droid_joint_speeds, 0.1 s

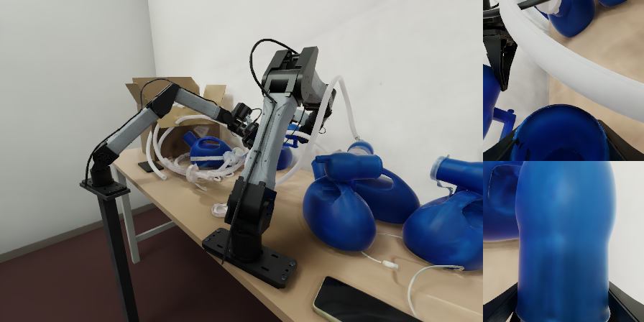R joints 0 121 99 -22 -29 -78, 565 -227 158, 63 49 -61, 75 -18 63, 55. L joints -29 141 116 -12 53 77, 472 -100 125, 3 -93 -37, -72 24 -65, 52. Camera -312 -514 333, 78 54 -30, 57 -82 0

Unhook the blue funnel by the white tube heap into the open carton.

[0.00, 0.00, 0.00, 0.00, 0.00, 0.00, 0.86, 0.09, 0.03, 0.15, -0.46, 0.24, 0.31, 0.89]
